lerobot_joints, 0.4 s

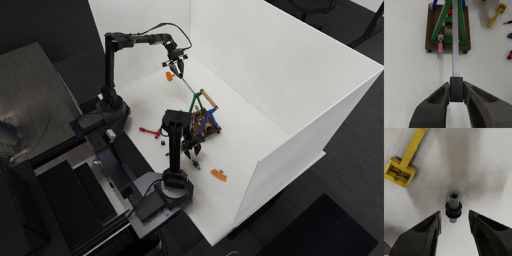R joints 42 10 49 -17 44 -27, 189 -173 60, -3 -26 -96, 99 -10 0, 34. L joints 8 17 8 -44 83 118, 394 210 217, -10 -70 -71, -99 13 1, 15. Camera -222 -696 1231, 36 46 -81, 79 -61 0
{"right_j1.pos": 41.7, "right_j2.pos": 9.8, "right_j3.pos": 49.2, "right_j4.pos": -16.7, "right_j5.pos": 44.2, "right_j6.pos": -27.3, "right_grip.pos": 50, "left_j1.pos": 7.9, "left_j2.pos": 17.2, "left_j3.pos": 7.8, "left_j4.pos": -43.6, "left_j5.pos": 82.9, "left_j6.pos": 118.0, "left_grip.pos": 23}

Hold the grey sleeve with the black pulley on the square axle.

{"right_j1.pos": 41.2, "right_j2.pos": 12.3, "right_j3.pos": 50.0, "right_j4.pos": -18.1, "right_j5.pos": 40.7, "right_j6.pos": -26.1, "right_grip.pos": 49, "left_j1.pos": 7.9, "left_j2.pos": 17.2, "left_j3.pos": 7.8, "left_j4.pos": -43.6, "left_j5.pos": 82.9, "left_j6.pos": 118.0, "left_grip.pos": 0}
